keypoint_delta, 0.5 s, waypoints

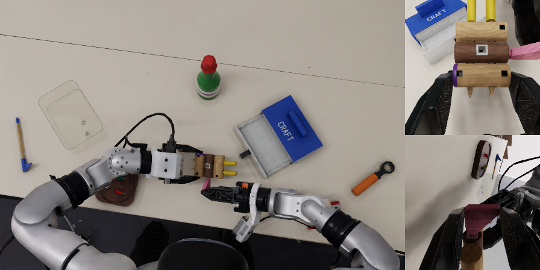R 15 891 108, -92 35 16, -38 -91 -16, 32. L -13 895 168, 90 44 4, -7 22 -97, 50. Camera 970, 0 97 25, 100 0 0

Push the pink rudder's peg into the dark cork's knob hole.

R501498510489471495513529505 L500500500503491539497510459
